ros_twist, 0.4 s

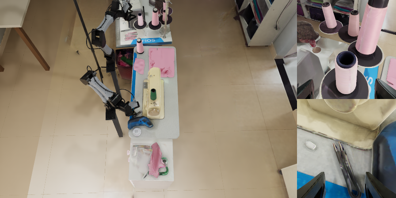R 198 -301 63, 60 6 -79, 22 -97 9, 46. L 238 498 303, 86 34 -39, 38 -93 2, 68. Camera 262 -1008 1647, 3 45 -89, 100 -8 -1

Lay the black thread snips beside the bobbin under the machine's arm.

right_twist: {linear: {x: 0.032, y: -0.014, z: -0.030}, angular: {x: -0.10, y: 0.04, z: 0.00}}
right_gripper: {position: 0.047}
left_twist: {linear: {x: 0.000, y: 0.000, z: 0.000}, angular: {x: 0.00, y: 0.00, z: 0.00}}
left_gripper: {position: 0.068}
